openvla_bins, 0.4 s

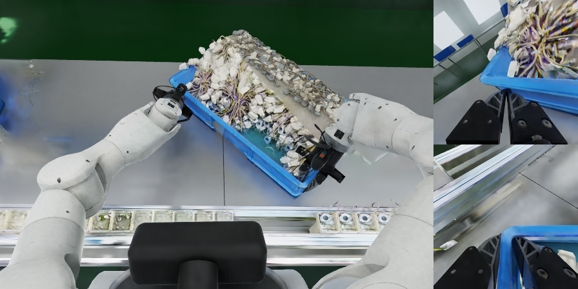R 258 122 859, -38 80 47, -72 -57 39, 15. L -140 -176 1045, 8 -43 90, 82 54 19, 0. Camera 850, 3 -55 -84

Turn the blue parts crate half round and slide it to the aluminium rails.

134 138 126 129 131 125 43 144 124 124 130 131 127 0
